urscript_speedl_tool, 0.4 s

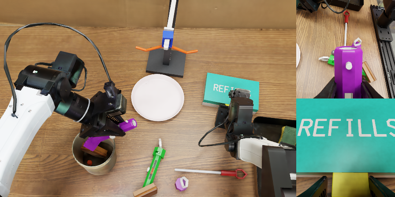R 285 831 386, 16 67 73, 98 -1 -20, 46. L -59 631 241, 77 62 -16, -3 -22 -98, 24. Camera 867, 1 89 46, 100 -1 0

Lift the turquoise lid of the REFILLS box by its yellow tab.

speedl(in_tool([0.000, 0.000, 0.000, 0.00, 0.01, 0.01]), a=5) # right
rq_move(154) # right
speedl(in_tool([0.000, 0.000, 0.000, 0.00, 0.00, 0.00]), a=5) # left
rq_move(255) # left
